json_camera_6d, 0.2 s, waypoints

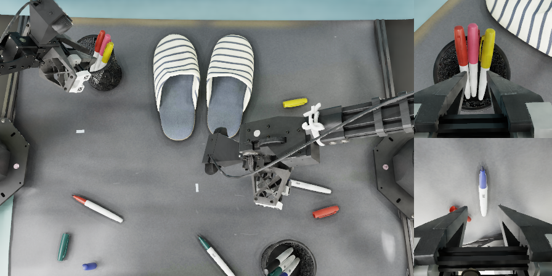R 158 76 731, 43 35 83, 24 -93 27, 33. L -244 -168 753, 50 -21 84, 66 72 -21, 21. Camera 784, -1 -28 -96
{"right": {"position": [0.158, 0.076, 0.731], "rotation": [-0.873, -0.085, 0.481, 0.240, -0.933, 0.270], "gripper": 0.033}, "left": {"position": [-0.244, -0.168, 0.753], "rotation": [0.563, -0.658, -0.500, 0.658, 0.723, -0.211], "gripper": 0.021}}

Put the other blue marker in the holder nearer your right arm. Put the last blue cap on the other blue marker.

{"right": {"position": [0.158, 0.076, 0.731], "rotation": [-0.874, -0.085, 0.479, 0.239, -0.933, 0.270], "gripper": 0.033}, "left": {"position": [-0.257, -0.163, 0.721], "rotation": [0.562, -0.655, -0.505, 0.655, 0.725, -0.212], "gripper": 0.021}}
